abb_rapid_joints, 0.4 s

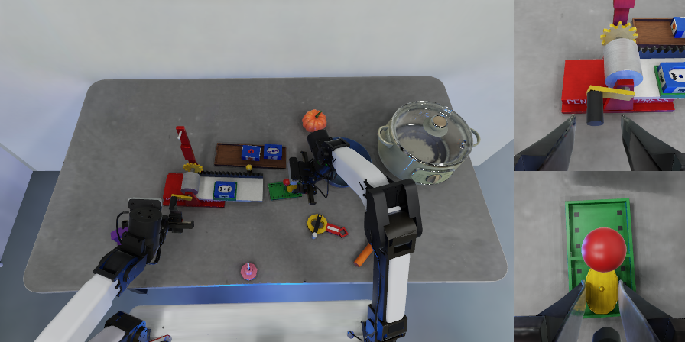R joints 15 124 92 -49 -23 -76, 411 -128 19, -1 42 -91, 100 2 1, 25. L joints -23 54 33 -18 -15 -11, 299 227 143, 76 -5 -65, -6 -100 1, 36. Camera -2 3 914, 47 -1 -88, -3 -100 0
T_ROB_R: MoveAbsJ [15.4,123.6,91.6,-49.4,-23.4,-76.0], vmax, fine, tool0;
T_ROB_R: g_MoveTo 25.0;
T_ROB_L: MoveAbsJ [-22.6,53.5,33.5,-18.0,-14.9,-11.5], vmax, fine, tool0;
T_ROB_L: g_MoveTo 36.4;

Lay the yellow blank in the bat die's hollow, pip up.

T_ROB_R: MoveAbsJ [14.2,117.9,92.3,-56.6,-23.8,-77.2], vmax, fine, tool0;
T_ROB_R: g_MoveTo 0.0;
